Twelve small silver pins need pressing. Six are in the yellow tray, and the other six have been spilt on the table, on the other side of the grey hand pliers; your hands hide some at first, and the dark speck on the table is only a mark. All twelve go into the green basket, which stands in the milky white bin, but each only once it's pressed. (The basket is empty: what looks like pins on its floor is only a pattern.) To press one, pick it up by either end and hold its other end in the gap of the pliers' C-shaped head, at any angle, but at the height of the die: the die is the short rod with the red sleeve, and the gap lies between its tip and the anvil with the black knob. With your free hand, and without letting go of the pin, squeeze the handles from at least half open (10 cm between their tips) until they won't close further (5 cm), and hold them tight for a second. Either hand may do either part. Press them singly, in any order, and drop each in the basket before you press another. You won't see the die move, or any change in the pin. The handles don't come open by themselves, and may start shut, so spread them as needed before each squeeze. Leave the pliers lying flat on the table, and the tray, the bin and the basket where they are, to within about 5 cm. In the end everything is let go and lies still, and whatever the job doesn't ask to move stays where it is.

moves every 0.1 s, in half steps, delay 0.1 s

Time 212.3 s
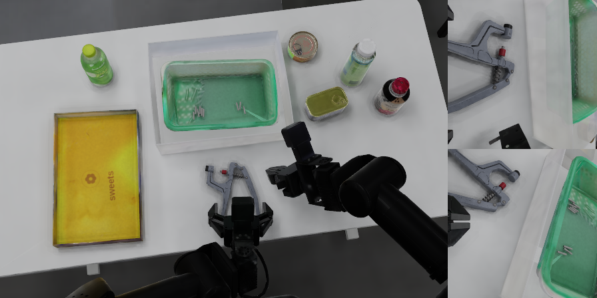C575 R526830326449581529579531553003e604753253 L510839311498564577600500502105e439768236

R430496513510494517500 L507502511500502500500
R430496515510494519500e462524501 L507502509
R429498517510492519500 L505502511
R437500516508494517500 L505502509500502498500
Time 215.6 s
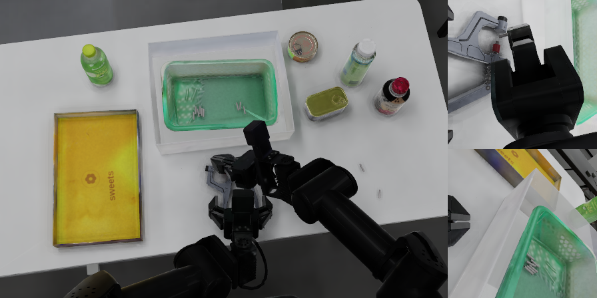C575 R495836335424557532561543567003e581761257 L510842316499564577600500500105e442767239

R498506500 L505504495
L505502495
L505502495
L505502495
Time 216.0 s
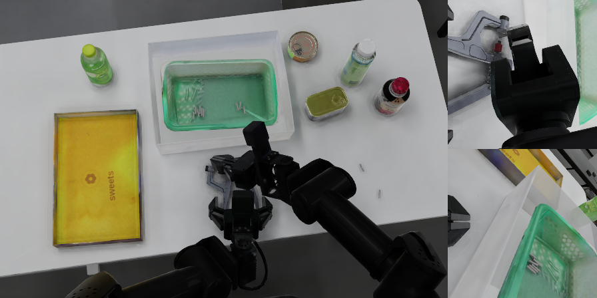C575 R494837335425557532561543567003e580761257 L510843315499564577600500500105e442767238

L502502496
hold
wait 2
L500498498500500500494
L501496496500500500494
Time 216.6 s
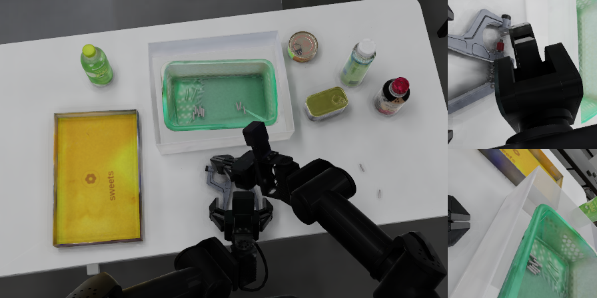C575 R494837335425557532561543567003e580761257 L510843315500564577600500500105e442767238

L499496494500500500488
L497496494500500500488
L495496495500500500488
L497496496500500500488
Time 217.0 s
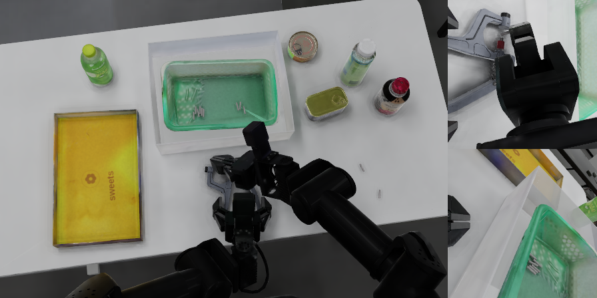C575 R494837335425557532561543567003e580761257 L511842314501564577600499500092e442767238

L495498495500500502488
L495498495500500502488
L495498495500500502488
L495498495500500502488
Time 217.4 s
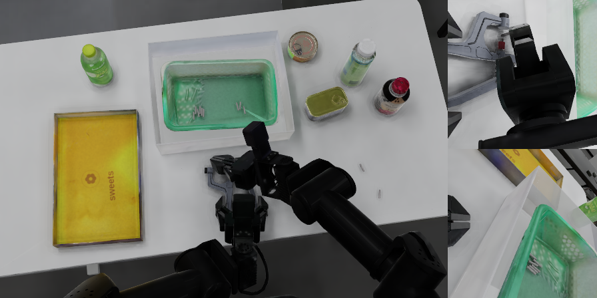C575 R494837335425557532561543567003e580761257 L511841313501564577600499500078e441767237

L497498496500500500488
L497498496500500500488
L497498496500500500488
L496498498500498502488
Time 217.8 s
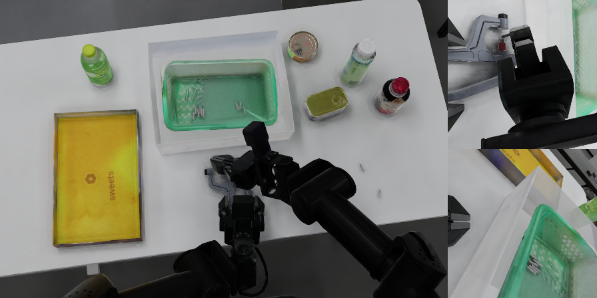C575 R494837335425557532561543567003e580761257 L511841312501564577600499499063e440767237

L496498498500498502488
L498498498500500500488
L498500500500500500488
L498500502500500500494
